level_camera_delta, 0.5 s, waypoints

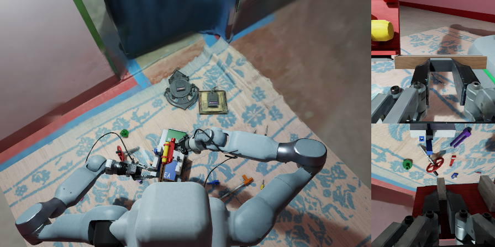R -71 1186 306, -67 74 6, -14 -4 -99, 9. L -145 1199 174, 98 12 -14, -13 -4 -99, 24. Camera 1555, 0 94 35, 100 0 0

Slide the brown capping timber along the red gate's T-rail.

R500500500500500500491 L501498511500500500476
